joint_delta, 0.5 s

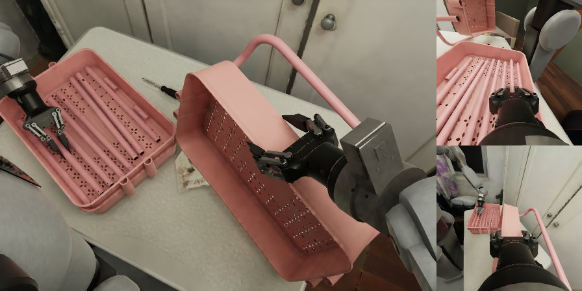R joints -76 -26 16 124 70 8 -30, 372 -176 364, 33 74 -59, 94 -32 12, 71. L joints 2 -13 92 -90 -37 -24 52, 198 266 61, -26 -71 -65, -97 16 21, 16. Camera 103 -266 833, 38 26 -89, 57 -82 0

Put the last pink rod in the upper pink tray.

R352482684466424573365461 L511490497512500494492484
